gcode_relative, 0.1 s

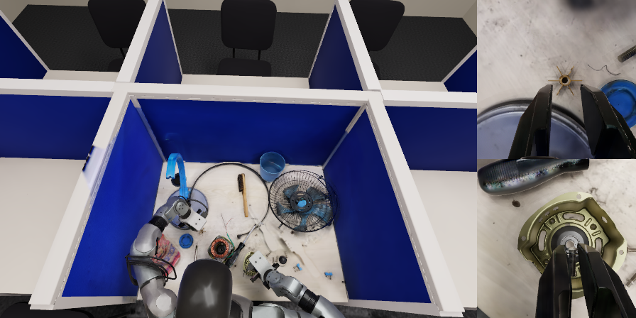R 156 -127 57, 38 38 -84, 68 -73 -2, 8. L 285 119 59, -26 -40 -88, -85 52 2, 23. Camera 56 -48 1059, 49 2 -87, 7 -100 1

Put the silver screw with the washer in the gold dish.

T1 G91 G1 X1.5 Y2.1 Z-3.5 A0.0 B0.0 C0.0 S0.0
T2 G91 G1 X0.0 Y0.0 Z0.0 A0.0 B0.0 C0.0 S24.0
